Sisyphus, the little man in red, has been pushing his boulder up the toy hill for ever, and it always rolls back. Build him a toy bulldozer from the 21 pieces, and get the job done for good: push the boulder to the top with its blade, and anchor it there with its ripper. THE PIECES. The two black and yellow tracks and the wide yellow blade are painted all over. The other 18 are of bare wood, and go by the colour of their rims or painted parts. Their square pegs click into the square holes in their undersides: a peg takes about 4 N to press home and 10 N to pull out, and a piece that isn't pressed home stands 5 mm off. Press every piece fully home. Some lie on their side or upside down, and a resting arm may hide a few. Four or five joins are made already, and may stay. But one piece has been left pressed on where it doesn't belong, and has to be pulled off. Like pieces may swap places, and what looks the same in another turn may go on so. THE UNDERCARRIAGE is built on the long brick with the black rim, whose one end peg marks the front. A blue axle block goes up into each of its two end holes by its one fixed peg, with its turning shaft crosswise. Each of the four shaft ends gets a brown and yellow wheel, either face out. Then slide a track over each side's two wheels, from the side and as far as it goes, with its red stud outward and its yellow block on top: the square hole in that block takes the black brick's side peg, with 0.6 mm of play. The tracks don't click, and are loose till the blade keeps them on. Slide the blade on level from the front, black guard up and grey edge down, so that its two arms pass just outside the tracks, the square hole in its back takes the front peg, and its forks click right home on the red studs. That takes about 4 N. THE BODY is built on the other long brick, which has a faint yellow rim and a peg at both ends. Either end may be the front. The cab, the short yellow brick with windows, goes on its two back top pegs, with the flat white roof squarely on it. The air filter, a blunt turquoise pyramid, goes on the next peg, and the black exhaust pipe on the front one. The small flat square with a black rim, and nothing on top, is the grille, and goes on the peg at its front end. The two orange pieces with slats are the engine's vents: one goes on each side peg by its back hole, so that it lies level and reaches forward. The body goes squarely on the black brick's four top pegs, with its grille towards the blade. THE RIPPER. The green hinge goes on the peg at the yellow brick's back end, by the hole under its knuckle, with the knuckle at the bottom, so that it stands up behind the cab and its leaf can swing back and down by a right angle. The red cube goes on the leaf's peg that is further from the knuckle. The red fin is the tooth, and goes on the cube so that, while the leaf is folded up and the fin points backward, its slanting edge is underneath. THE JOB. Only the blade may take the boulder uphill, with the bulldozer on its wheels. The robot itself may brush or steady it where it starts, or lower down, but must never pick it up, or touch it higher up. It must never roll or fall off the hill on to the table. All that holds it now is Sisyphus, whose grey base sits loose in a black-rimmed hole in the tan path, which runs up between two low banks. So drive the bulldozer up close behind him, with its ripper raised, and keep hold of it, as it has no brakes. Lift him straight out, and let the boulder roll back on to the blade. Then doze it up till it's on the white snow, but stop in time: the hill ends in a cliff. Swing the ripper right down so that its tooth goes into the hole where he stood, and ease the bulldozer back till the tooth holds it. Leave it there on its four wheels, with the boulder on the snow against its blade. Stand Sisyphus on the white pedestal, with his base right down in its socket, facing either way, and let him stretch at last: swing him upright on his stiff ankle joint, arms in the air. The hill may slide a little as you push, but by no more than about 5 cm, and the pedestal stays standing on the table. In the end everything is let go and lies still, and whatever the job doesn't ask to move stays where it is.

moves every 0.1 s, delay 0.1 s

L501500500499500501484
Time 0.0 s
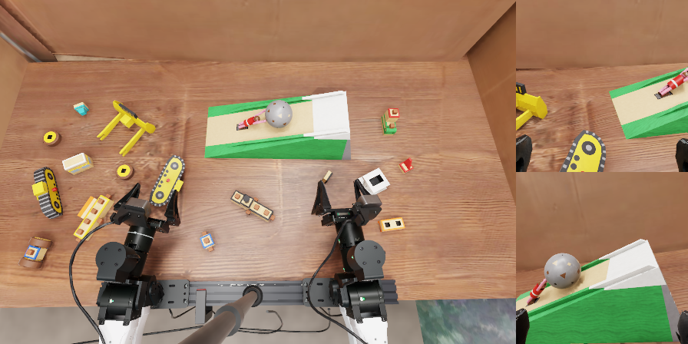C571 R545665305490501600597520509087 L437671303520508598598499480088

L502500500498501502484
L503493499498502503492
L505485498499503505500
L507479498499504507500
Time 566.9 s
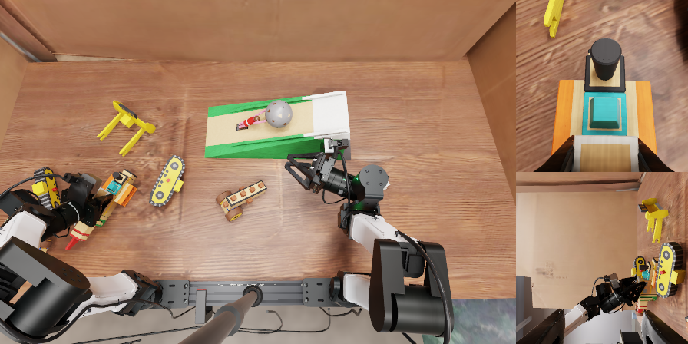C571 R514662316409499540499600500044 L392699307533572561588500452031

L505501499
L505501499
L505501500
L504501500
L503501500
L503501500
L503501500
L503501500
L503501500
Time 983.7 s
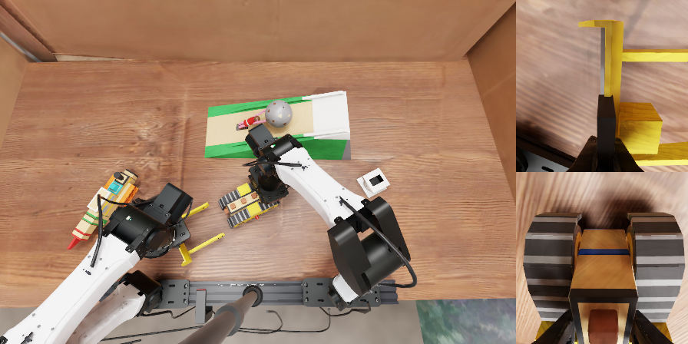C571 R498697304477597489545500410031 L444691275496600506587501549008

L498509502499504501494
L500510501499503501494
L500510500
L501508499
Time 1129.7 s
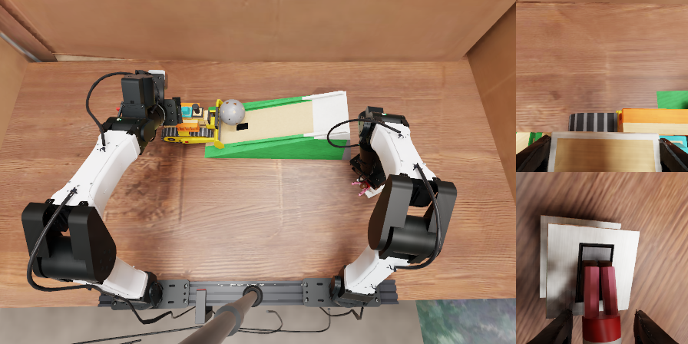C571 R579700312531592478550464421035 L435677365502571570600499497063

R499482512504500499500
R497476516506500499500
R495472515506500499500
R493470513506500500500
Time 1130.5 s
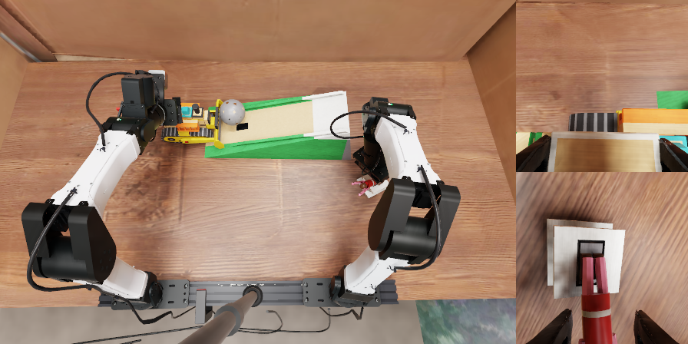C571 R578691314530593478548466419035 L435677365502571570600499497063

R496476497512508511500
R497480492511509512500
R495485490512509514500
R493489489512509514500
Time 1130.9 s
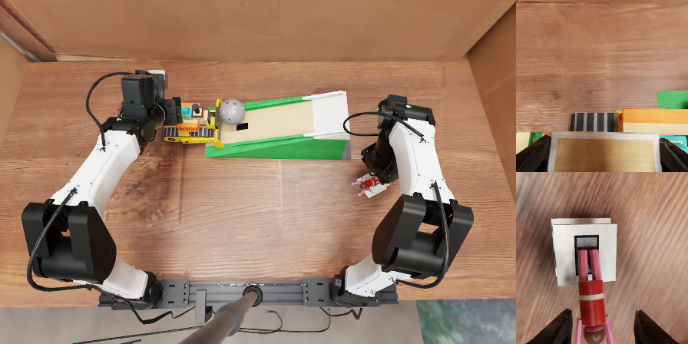C571 R579687312520597485542478412035 L435677365502571570600499497063

R493493491514508515500
R493495494515508515500
R492495494516508516500
R491495495518507516500
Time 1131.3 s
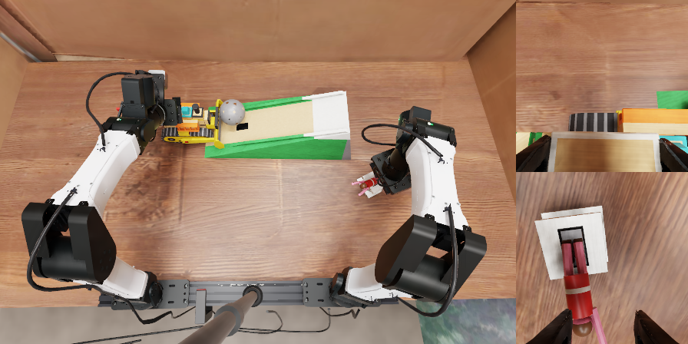C571 R580687308507600495532493405035 L435677365502571570600499497063

R491494497519507515500
R490492497520506515500
R490491499521505514500
R490491499521505514500
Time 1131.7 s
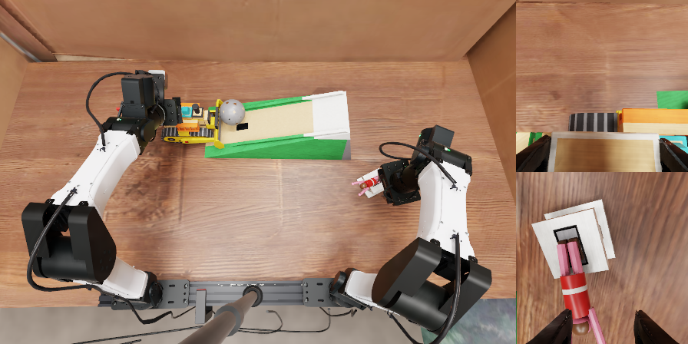C571 R581688306495599513519513403035 L435677365502571570600499497063

R490489499522504513500
R490489499523504513500
R489487500524503512500
R489486501525502511500
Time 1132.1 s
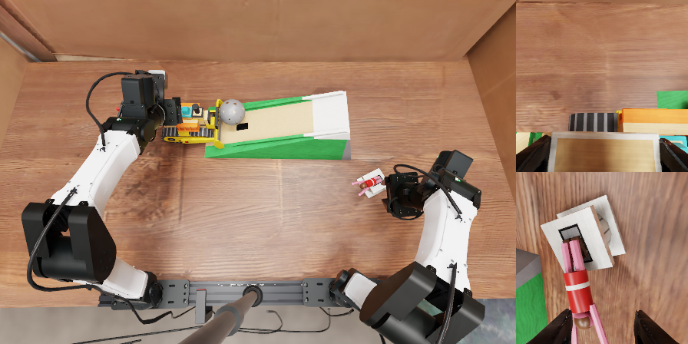C571 R581688303488594533506534406035 L435677365502571570600499497063

R489484501525502509500
R489483500526501508500
R489483500526501507500
R489483499527500506500
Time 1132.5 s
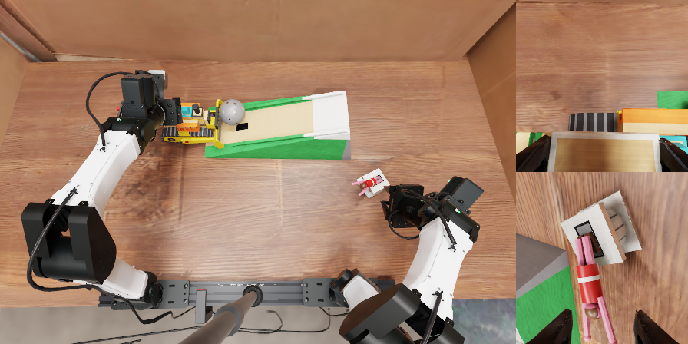C571 R581687302486582555496555416035 L435677365502571570600499497063

R489488499527499505500
R489492498527498504500
R487499498525497503500
R486501498523497502500
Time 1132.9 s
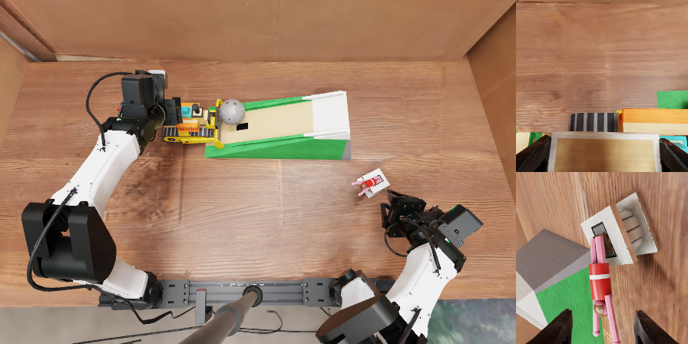C571 R581687300488566574489573432035 L435677365502571570600499497063

R486497500517496501500
R486496504513495501500
R489495508511495500500
R490498507508496502500
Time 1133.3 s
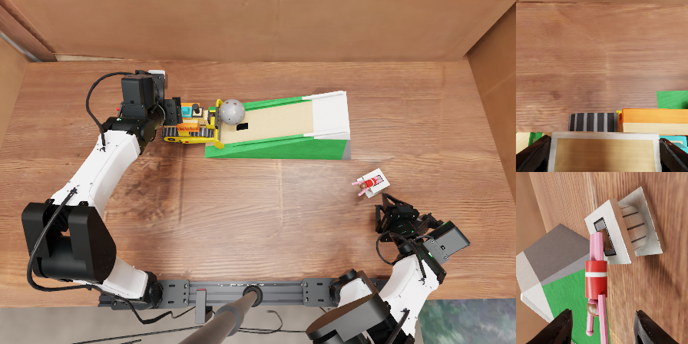C571 R580690299489555583490582444035 L435677365502571570600499497063

R489499506507497503500
R490498506505497503500
R488499507504496503500
R488499508504496503500
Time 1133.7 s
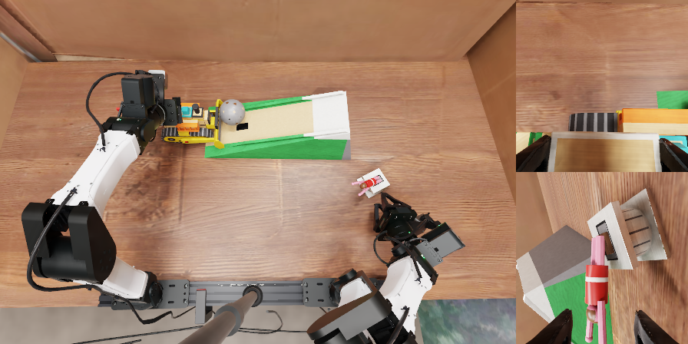C571 R580691301490552585489584447035 L435677365502571570600499497063

R489499507503496503500
R490499504502497503500
R492497504502497502500
R492497503502496501500
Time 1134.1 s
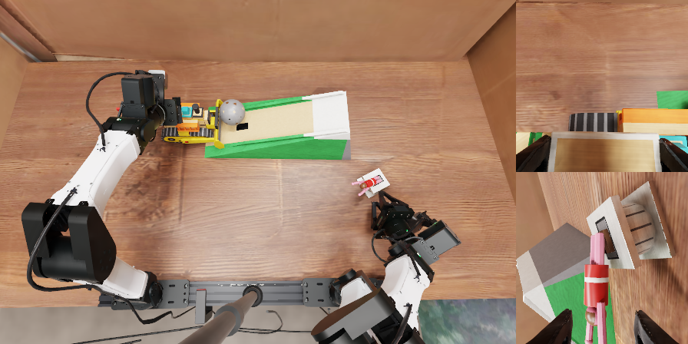C571 R578692302488551585487585448035 L435677365502571570600499497063

R493496503502496500500
R493495503502496500500
R494495503503496500500
R494495503503496499500
R494495503503496499500
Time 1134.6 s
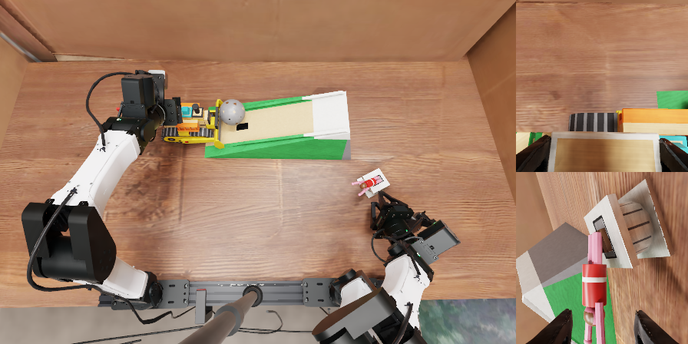C571 R578693302488551585486584448035 L435677365502571570600499498063

R494494503503496499500
R494494503503496499500
R494494503503496499500
R494494503503496499500
R493494503503496499500
R494494503503496499500
R495495502502497499500
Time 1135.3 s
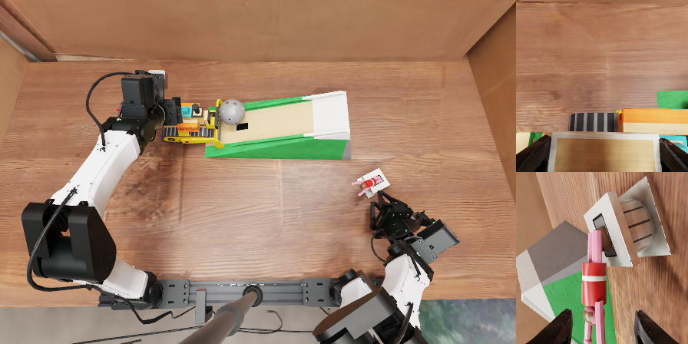C571 R578693302487551585487584448035 L435677365502571570600499498063

R496495502502498499500
R497495502502498499500
R497496501502498499500
R497496501
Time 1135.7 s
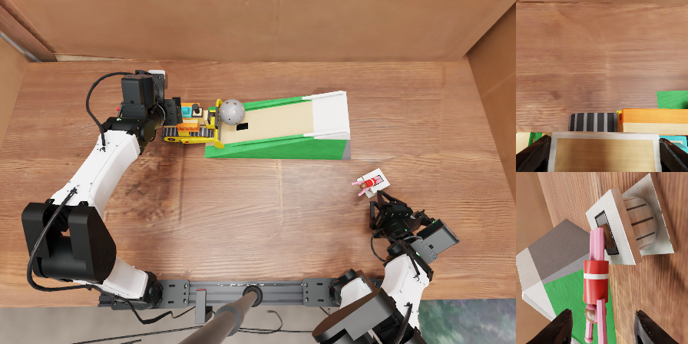C571 R577692302487550585487585448035 L435677365502571570600499498063

R497496501
R497496501
R497496501
R497496501
R497497501
R497498501
R498499501
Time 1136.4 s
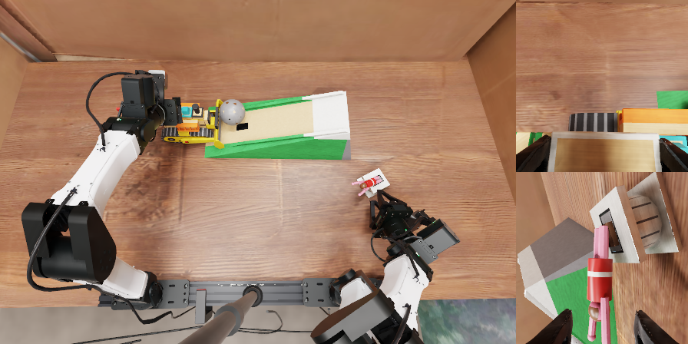C571 R577692303486549586488585449035 L435677365502571570600499498063

hold
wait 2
R499501502
R498501505
R498503507
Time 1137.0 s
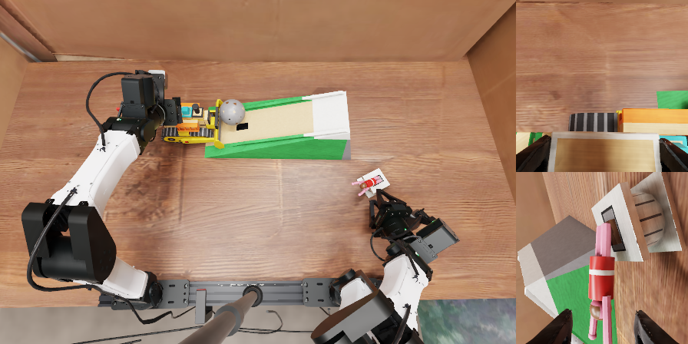C571 R577691303486549586490586450035 L435677365502571570600499498063

R498507508
R499511510497502503500
R499513512496503504500
R501511508496504504500
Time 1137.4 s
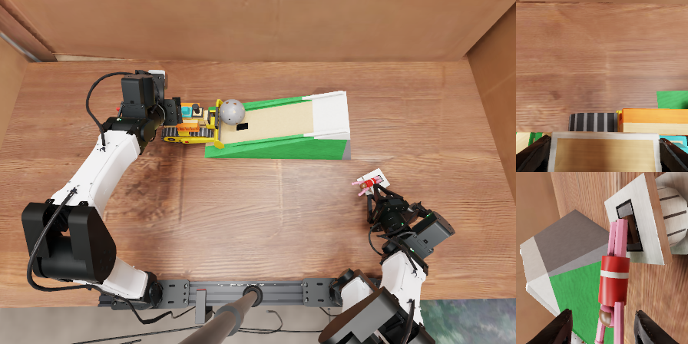C571 R575691307484546587493587452035 L435677365502571570600499498063

R501512506496505504500
R502511506496505502500
R502512507496504502500
R504510504496504502500
